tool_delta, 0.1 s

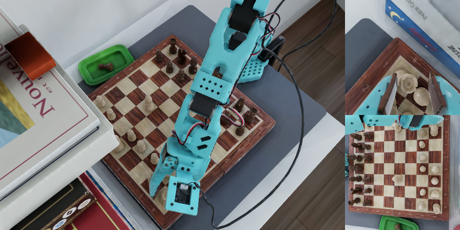R -17 505 110, -30 74 -60, -95 -25 17, 23. Camera 573, 0 90 44, 100 0 0

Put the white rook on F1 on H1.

R512504484501499499505
